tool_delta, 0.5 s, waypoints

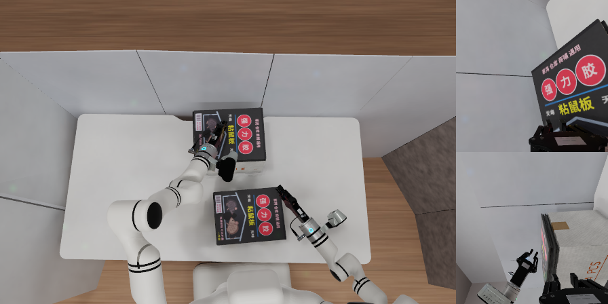R 174 1151 174, -62 1 79, 0 100 -1, 25. L -17 1108 387, 31 56 77, -17 83 -53, 19. Camera 1372, 0 97 26, 100 0 0

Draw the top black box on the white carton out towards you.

R522497543500500500499 L479453582485490498501
